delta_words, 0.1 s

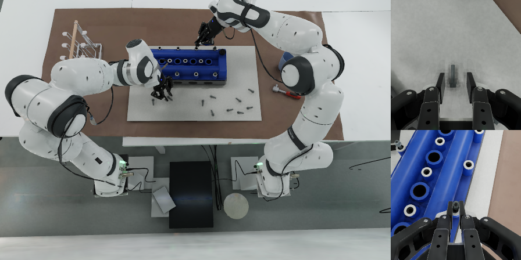R 11 1017 767, -64 74 -19, -28 0 96, 12. L -143 1114 516, 29 92 -25, -62 -2 -79, 33. Camera 1149, 0 96 29, 100 0 0

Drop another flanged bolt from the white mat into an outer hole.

R right 1 down 7 near 1 tipaway 0 close 12 L right 1 down 5 away 1 tipaway 1 tipright 1 close 8
